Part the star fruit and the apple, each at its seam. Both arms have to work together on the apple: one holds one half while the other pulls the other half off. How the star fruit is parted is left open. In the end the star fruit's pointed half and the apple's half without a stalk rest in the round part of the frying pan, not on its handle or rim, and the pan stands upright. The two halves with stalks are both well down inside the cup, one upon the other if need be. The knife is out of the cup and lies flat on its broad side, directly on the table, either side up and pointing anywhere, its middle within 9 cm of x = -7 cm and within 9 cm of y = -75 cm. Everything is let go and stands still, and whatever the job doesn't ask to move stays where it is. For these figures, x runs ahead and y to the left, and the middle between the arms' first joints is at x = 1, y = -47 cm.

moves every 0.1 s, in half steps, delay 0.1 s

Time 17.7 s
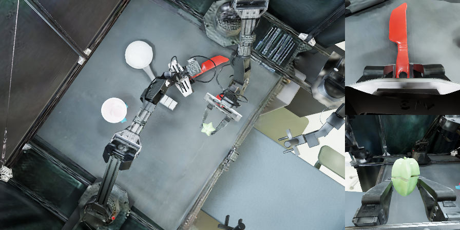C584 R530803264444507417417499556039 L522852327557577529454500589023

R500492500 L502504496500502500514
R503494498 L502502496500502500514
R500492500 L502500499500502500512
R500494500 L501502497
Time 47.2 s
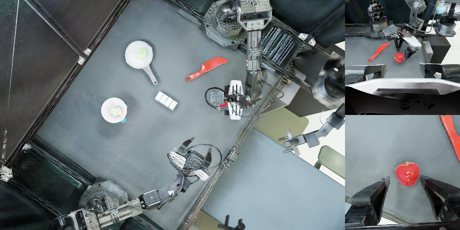C584 R552844297466594505503496600060 L526798254550548573417501556061

R487520513
R489516512 L503498498
R489516512
R491510513
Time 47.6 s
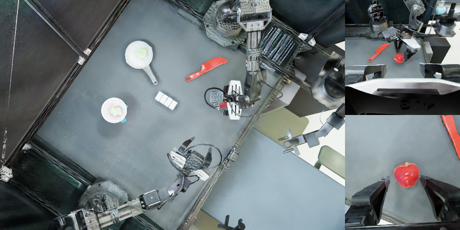C584 R552845297466594505503496600061 L526798254550548573417501556061

R490508511
R491508513
R490508511
R491508513
R493508512
R491508513
R491508513
R491508513
R491506513
R491508513
R493508512
R493508512
R491508513
R493506512
R491508513
R493508512
R491508513
R491508513
R493508512
R491508513
R492504510
R497502507
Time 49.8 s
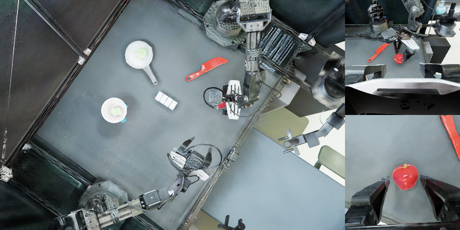C584 R551846298466594506504495600061 L526798255550548573417501556061

R498502504
hold
R494508506
R492512505
R492512505
R493506504
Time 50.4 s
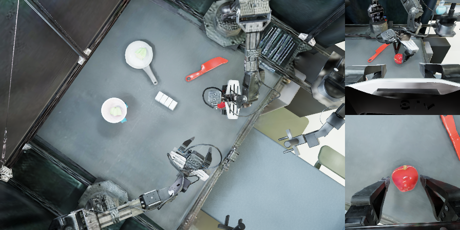C584 R550847298466594506504495600061 L526798255550548573417501556061

R498504504
R499502506
R499502506502500499460
R499502506502500499460
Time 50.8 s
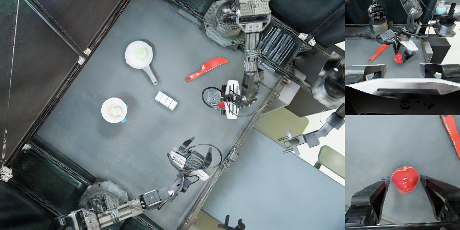C584 R550847298466594506504495600058 L526798255550548573417501556061

R499502506502500499460
R498500504502500499460
R497502507502500499460
R497504507
